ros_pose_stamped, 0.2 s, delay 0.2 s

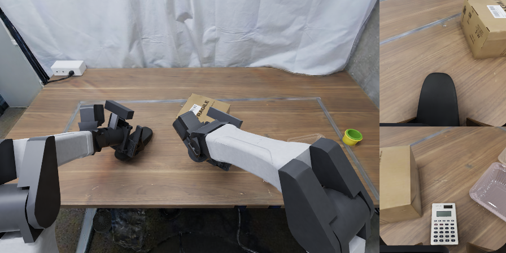R 428 -65 57, 62 -45 -64, -59 -81 -1, 67. L 505 222 30, 67 -46 -59, -56 -83 1, 74. Camera 9 21 638, 69 1 -73, 0 -100 -1
right_pose: {position: {x: 0.4284, y: -0.0654, z: 0.0572}, orientation: {x: 0.861, y: -0.284, z: 0.402, w: 0.130}}
right_gripper: {position: 0.0672}
left_pose: {position: {x: 0.5047, y: 0.2220, z: 0.0297}, orientation: {x: 0.853, y: -0.258, z: 0.432, w: 0.136}}
left_gripper: {position: 0.0740}

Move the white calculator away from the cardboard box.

right_pose: {position: {x: 0.4517, y: -0.0823, z: 0.0204}, orientation: {x: 0.864, y: -0.278, z: 0.400, w: 0.130}}
right_gripper: {position: 0.0677}
left_pose: {position: {x: 0.5029, y: 0.2287, z: 0.0537}, orientation: {x: 0.852, y: -0.256, z: 0.437, w: 0.135}}
